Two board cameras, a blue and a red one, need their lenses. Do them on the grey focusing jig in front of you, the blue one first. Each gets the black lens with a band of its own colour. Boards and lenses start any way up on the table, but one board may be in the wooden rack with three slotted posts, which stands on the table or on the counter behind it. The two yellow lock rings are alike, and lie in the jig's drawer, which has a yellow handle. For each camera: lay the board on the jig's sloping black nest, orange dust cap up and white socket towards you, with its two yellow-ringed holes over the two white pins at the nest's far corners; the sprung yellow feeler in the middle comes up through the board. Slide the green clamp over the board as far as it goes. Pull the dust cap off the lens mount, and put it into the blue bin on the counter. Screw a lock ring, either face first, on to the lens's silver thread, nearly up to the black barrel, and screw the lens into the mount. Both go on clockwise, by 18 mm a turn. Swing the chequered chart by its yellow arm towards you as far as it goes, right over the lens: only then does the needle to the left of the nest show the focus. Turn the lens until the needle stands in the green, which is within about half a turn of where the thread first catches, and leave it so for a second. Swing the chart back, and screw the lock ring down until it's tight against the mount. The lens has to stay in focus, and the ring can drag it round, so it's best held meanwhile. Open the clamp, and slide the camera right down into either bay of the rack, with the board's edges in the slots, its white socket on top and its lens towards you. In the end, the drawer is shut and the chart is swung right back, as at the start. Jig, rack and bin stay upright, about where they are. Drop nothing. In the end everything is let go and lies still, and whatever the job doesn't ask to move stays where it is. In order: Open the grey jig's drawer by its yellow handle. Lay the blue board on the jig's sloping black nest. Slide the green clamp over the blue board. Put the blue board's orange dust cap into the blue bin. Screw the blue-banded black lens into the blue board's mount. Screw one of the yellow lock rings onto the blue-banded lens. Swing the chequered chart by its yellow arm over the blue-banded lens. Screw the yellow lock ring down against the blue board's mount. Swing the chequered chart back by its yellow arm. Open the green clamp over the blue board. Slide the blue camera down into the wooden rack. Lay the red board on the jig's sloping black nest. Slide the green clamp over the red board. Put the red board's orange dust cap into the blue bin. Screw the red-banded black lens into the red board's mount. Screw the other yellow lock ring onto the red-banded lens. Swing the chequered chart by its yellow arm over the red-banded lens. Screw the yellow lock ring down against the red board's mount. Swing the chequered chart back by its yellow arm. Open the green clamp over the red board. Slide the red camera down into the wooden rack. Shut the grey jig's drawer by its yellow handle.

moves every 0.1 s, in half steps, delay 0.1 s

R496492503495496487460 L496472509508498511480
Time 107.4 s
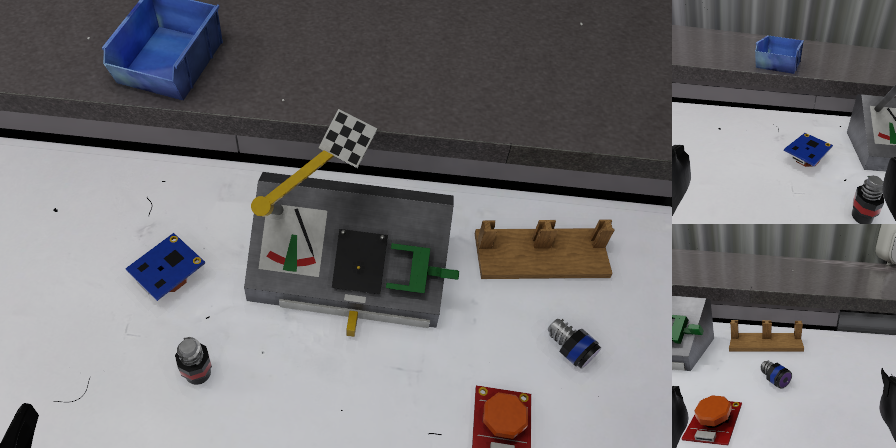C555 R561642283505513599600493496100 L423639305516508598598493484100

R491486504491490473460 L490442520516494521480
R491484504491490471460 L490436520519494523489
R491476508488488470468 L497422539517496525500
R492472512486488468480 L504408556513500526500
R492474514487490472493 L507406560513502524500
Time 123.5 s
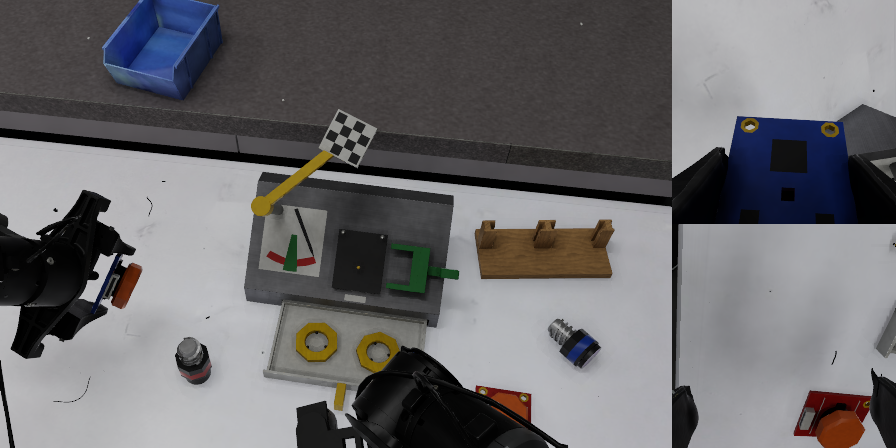C555 R519668298512599511493490599089 L443655343529585544539448576060

R455478488487544539500 L584490448466504462490
R458482496492532532500 L559496458472506473490
R455482498490532532500 L559494458472508471490
R451480501490534534500 L567488457471510467490
R454482503491530530500 L560492460474510472490
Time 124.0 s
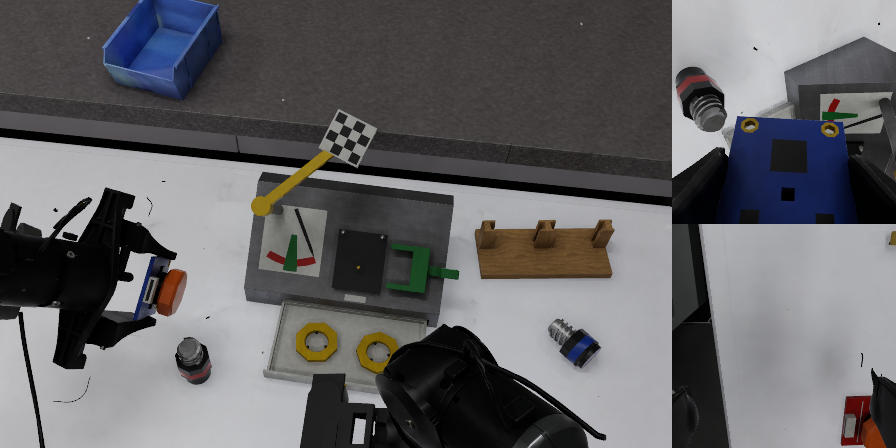C555 R516665295499600501516499599089 L456650338548581534527449582060

R452478505492532532500 L568486459472510471490
R449474510490534534500 L573482458471512467490
R451476511492530532500 L564486461472512471490
R448472516492532534500 L569482465471512465490
R446470518491536536500 L575478467470514461490
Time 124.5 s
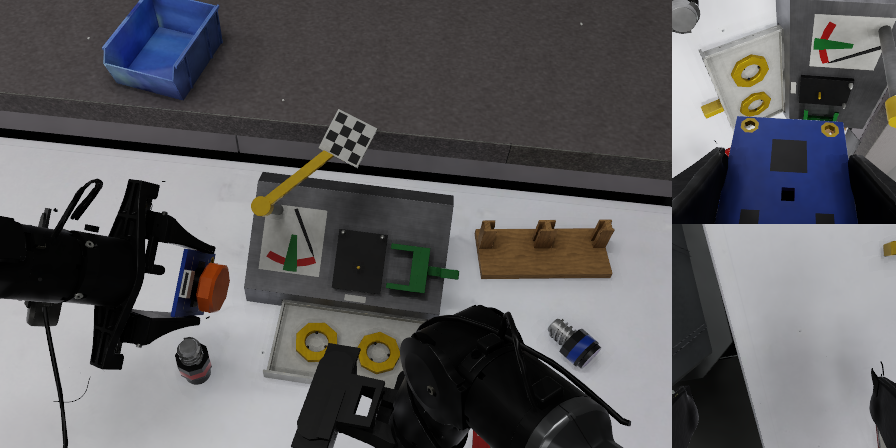C555 R511662294486599496533509594089 L467643334563572528518451585060

R451474519492532534500 L566486471471514467490
R448470524491534536500 L573484478473516462490
R445466531489536539500 L581482487472516459490
R446470528492532534500 L570488485475514466490
R445470535491534536500 L574490492473514462490
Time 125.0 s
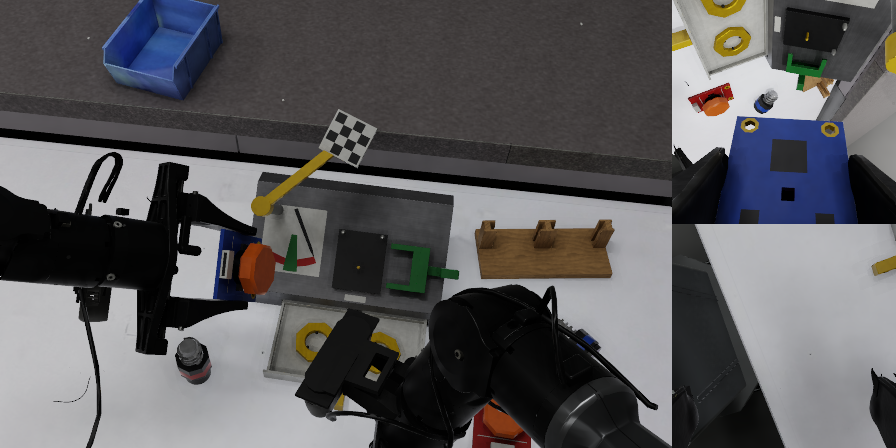C555 R507658297471595494547520586089 L479637336577559522510455589060

R445470541489538539500 L581492499472514459490
R443464554486544543500 L575508500471516463490
R444458559487546547500 L564522494472518471490
R447454567487548549500 L544516484480518479490
R448450571487548549500 L530504474485518483490
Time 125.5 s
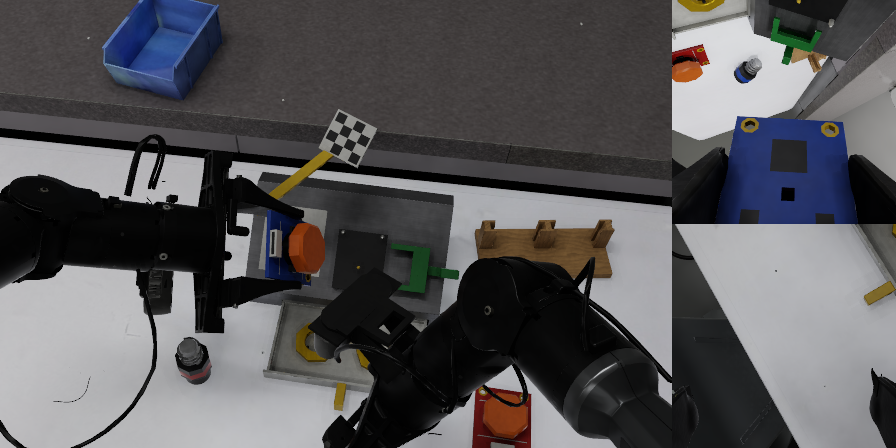C555 R502653302454589494559535573089 L489640341585549517503462593060

R453444576487548549500 L522492467487516484490
R456440582487548551500 L520488466487516484490
R463434584489548551500 L520488466487516484490
R468432588490548553500 L520488466487516484490
R474426590492548552500 L518488466489516486490
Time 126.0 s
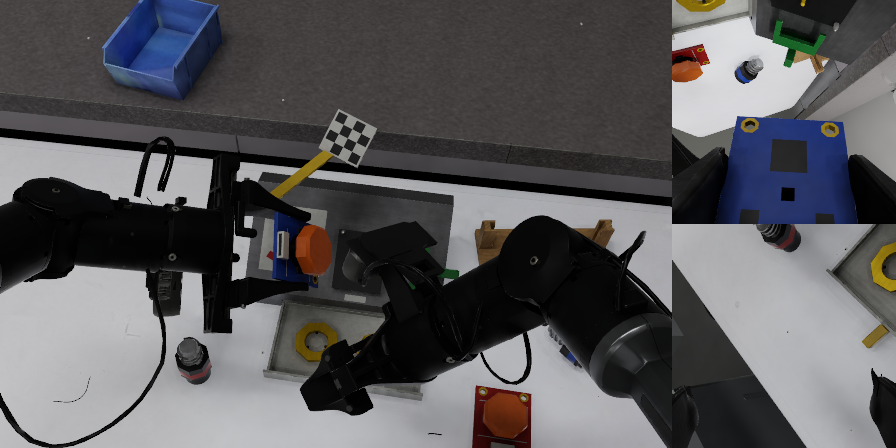C555 R499647313435576500565555553090 L491641341586548516503464593060

R478426590491546551500 L514490469492514489490
R480434575496538542500 L510490476495512493490
R482440568497534537500 L506494480495508495490
R486444564498530535500 L504496487495506497490
R488444563498530535500 L501498494
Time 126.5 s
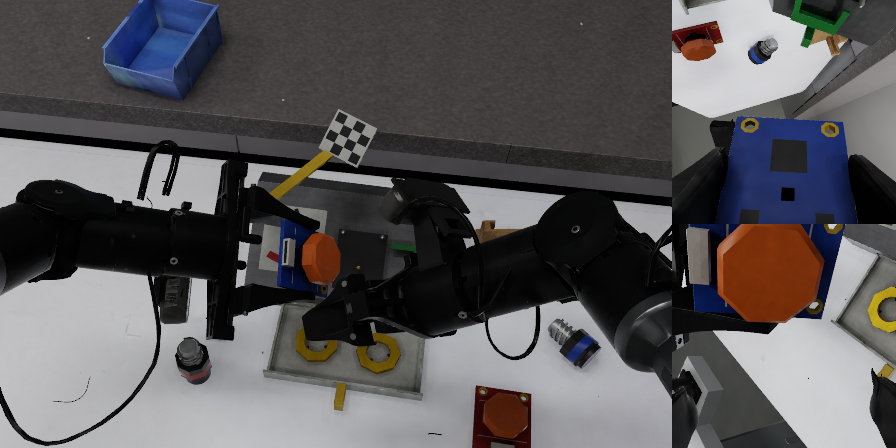C555 R499640323424565510563568538090 L493640338589544509507467594060

R489446559498528533500
R488446553500526531500
R487450547501522528500
R488454545501520526500
R490456547501520524500
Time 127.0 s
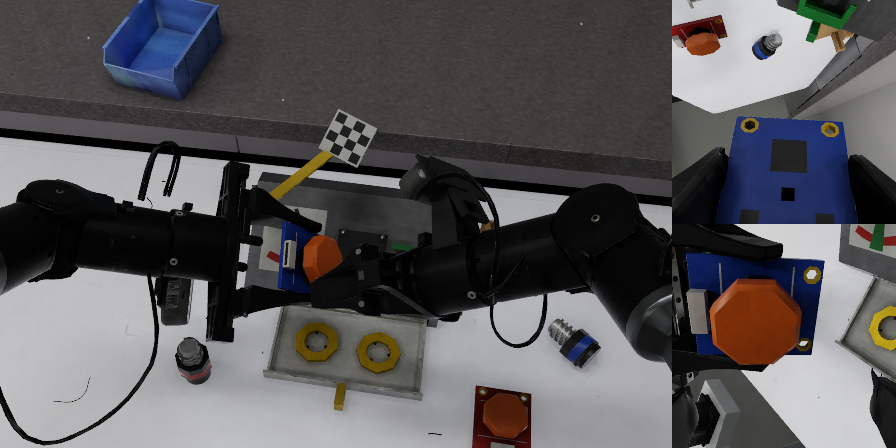C555 R500638328421559514560573532090 L493640337590544508508468594060

R492456546501520524500
R492456546501520524500
R489456541502518524500
R484456536502518522500
R484456532502516522500
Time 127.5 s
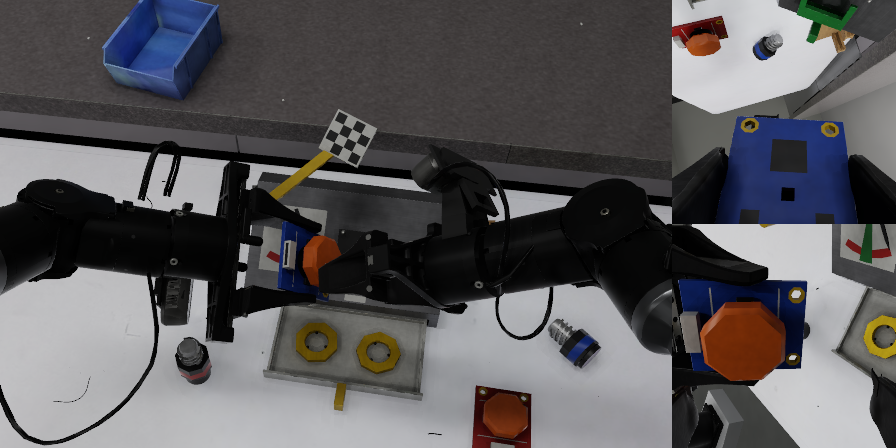C555 R501638331420558517560575529090 L493640337590544507508468594060

R484458532502516522500
R484458532504514520500
R483458530504514520500
R484462525503512518500
R485470519501510516500
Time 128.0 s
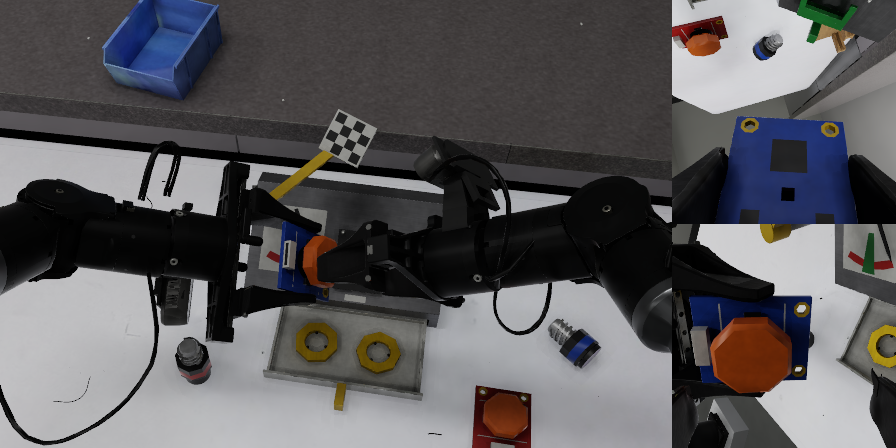C555 R501636333419556519559576528090 L493640337590544507508468594060

R488478512500506512500
R491484506500504508500
R496492501
R498496500
hold
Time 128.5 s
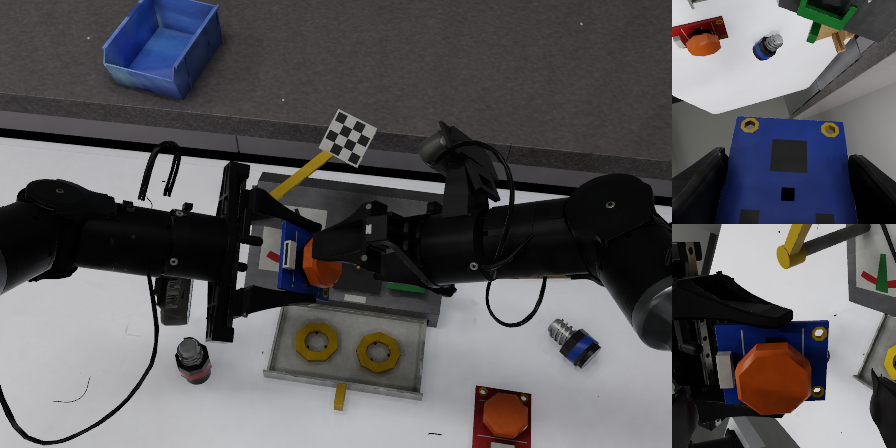C555 R499632336417551523555579525090 L493640337590544507508468594060

hold
hold
R482500501503502504500
R466502504503502507500
R466504504503502507500
R468516502
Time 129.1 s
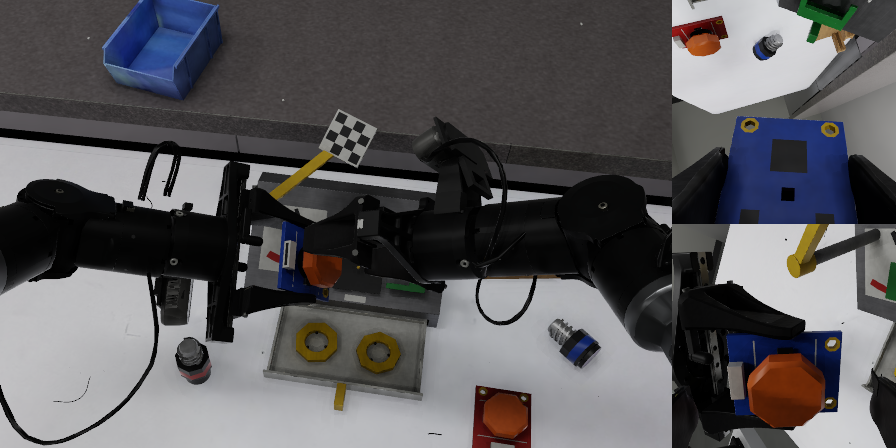C555 R497631337416548526554580526090 L493640337590544507508468594060

R474524501
R476526501
R479524498499496496500
R487518496
R489516496
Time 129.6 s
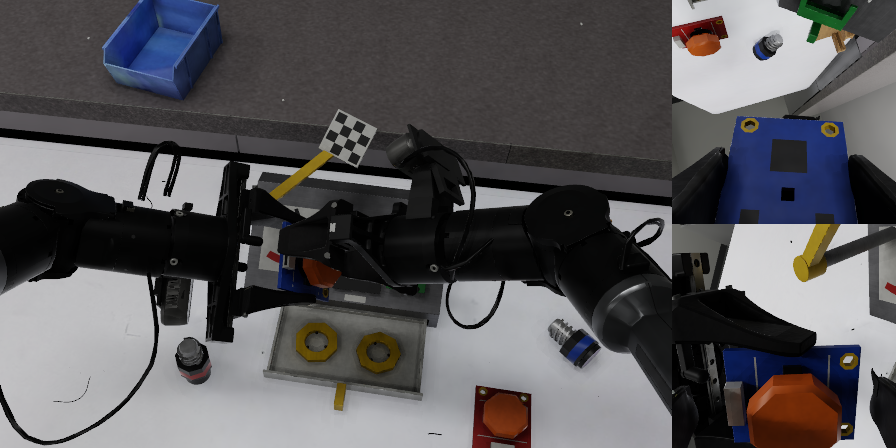C555 R492634338415547526553581525090 L493640337590544507508468594060

R489514498
R487516498500496498500
R485516497
R489510496
R493502497
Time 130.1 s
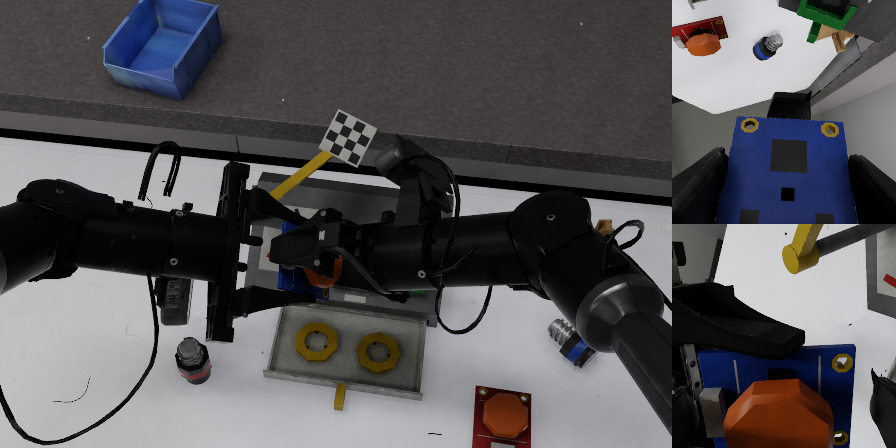C555 R490638338416548524553581524090 L493640337590544507508468594060

R497498496
R497498496
R497498496504496497460
R497498496504496497460
R497498496502496498460
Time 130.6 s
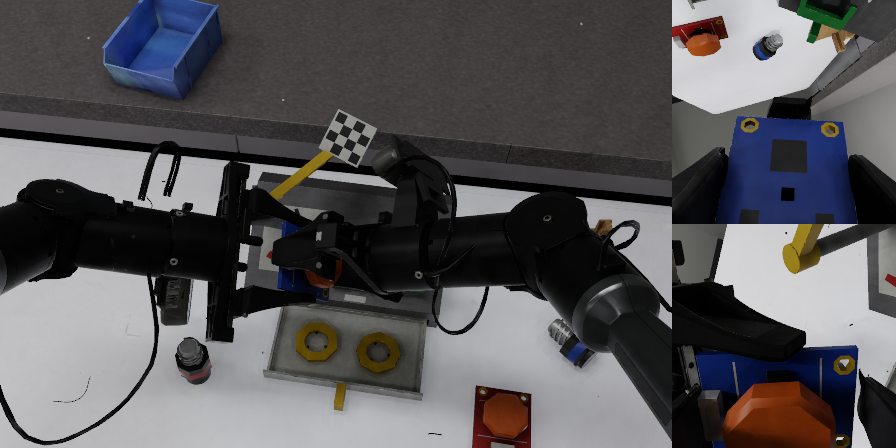C555 R489638338415548524553581524074 L493640337589544507508468594060

R500500498502498498460
R500500498502498498460
R501502496502498498460
hold
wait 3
L500500500500500500518
